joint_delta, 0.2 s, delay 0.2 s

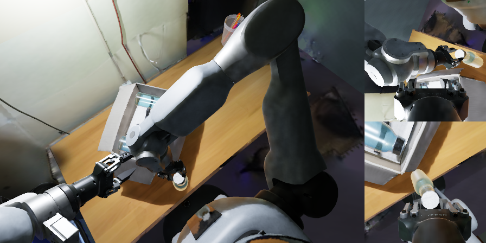R joints -122 -77 88 116 -130 12 66, 220 -30 228, -32 -9 -94, -46 -86 24, 44. L joints 87 18 -68 -128 -41 -19 51, 311 50 434, 8 -77 -64, -39 56 -73, 57. Camera 147 11 963, 30 -25 -92, -63 -77 0

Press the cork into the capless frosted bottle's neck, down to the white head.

R490499496501495502492456 L500500500500500500500501
